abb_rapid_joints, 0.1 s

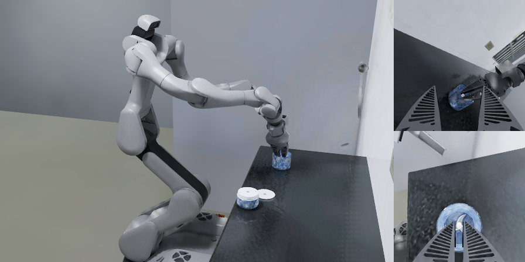R joints -8 -13 -69 -57 16 -44 52, 482 69 54, 12 45 -88, 96 -26 0, 16. L joints 62 25 -17 -86 -27 59 -58, 460 218 143, 59 -74 -31, -42 -61 67, 100. Base. Camera 659 -1848 874, -28 90 -34, 95 30 0
T_ROB_R: MoveAbsJ [-7.6,-12.6,-69.4,-56.7,16.0,-44.1,52.0], vmax, fine, tool0;
T_ROB_R: g_MoveTo 15.6;
T_ROB_L: MoveAbsJ [61.8,25.4,-16.7,-85.6,-27.3,58.6,-57.9], vmax, fine, tool0;
T_ROB_L: g_MoveTo 100.3;
Set_base [0.0,0.0,0.0];

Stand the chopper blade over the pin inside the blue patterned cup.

T_ROB_R: MoveAbsJ [-7.0,-13.8,-69.4,-59.6,16.0,-46.0,52.5], vmax, fine, tool0;
T_ROB_R: g_MoveTo 25.1;
T_ROB_L: g_MoveTo 101.9;
Set_base [-0.3,-0.2,0.0];
